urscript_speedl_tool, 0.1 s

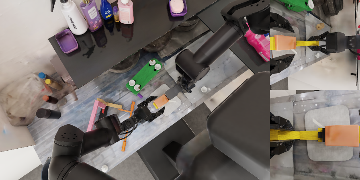R 275 909 217, 10 99 7, -56 0 83, 24. L 138 862 121, 74 44 51, 57 0 -82, 63. Camera 950, 0 98 22, 100 0 0

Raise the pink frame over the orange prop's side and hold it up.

speedl(in_tool([0.000, 0.000, 0.000, 0.00, 0.00, 0.00]), a=5) # right
rq_move(255) # right
speedl(in_tool([0.046, 0.002, -0.027, 0.00, 0.00, 0.00]), a=5) # left
rq_move(102) # left
